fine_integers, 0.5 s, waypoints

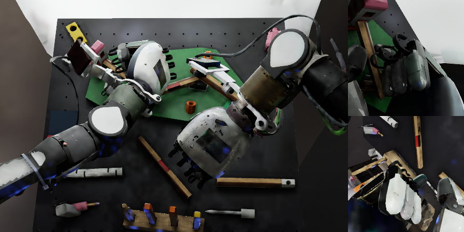R 387 -77 87, -26 -22 -94, 61 -79 2, 21, tips 41 94 65, 43 47 71, 23 74 2, 36 73 -13, 47 71 -29. L 573 87 50, 30 34 -89, 75 -66 0, 12, tips 35 -90 74, 32 -49 76, 25 -73 17, 41 -70 5, 56 -67 -8. Camera 153 -24 854, 38 1 -93, -4 -100 -3
38687,-7735,8749,28182,9475,-4787,2107,4062,9392,6529,4251,4712,7053,2265,7407,182,3589,7297,-1296,4732,7085,-2892,57333,8684,4980,-26265,-11834,-6222,1241,3479,-9016,7409,3222,-4937,7616,2549,-7313,1681,4079,-6984,483,5635,-6666,-763

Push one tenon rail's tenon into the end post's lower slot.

38681,-7736,8742,28181,9476,-4789,2734,4063,9374,6524,4248,4780,7026,2267,7408,185,3587,7297,-1298,4729,7084,-2896,57612,8822,4954,-26331,-11772,-6215,0,3486,-9022,7406,3222,-4927,7620,2548,-7313,1681,4078,-6984,481,5636,-6667,-761
